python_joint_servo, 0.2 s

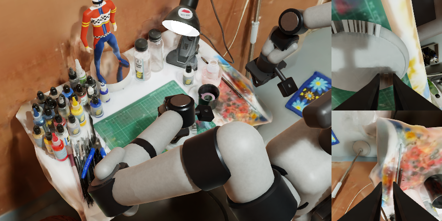R joints -65 68 -84 -103 -65 -38 -33, 350 -268 79, 14 -1 -99, 3 100 0, 15. L joints -43 34 -74 -111 -34 45 -72, 374 30 30, 0 0 -100, -92 40 0, 19. Camera -152 451 1105, 46 -35 -81, -60 -80 0
right.servo_j([-1.132, 1.185, -1.472, -1.806, -1.134, -0.667, -0.581])
right.gripper.move(0.015)
left.servo_j([-0.750, 0.593, -1.290, -1.931, -0.586, 0.789, -1.255])
left.gripper.move(0.019)

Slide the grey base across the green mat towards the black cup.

left.servo_j([-0.749, 0.592, -1.290, -1.930, -0.586, 0.788, -1.255])
left.gripper.move(0.017)
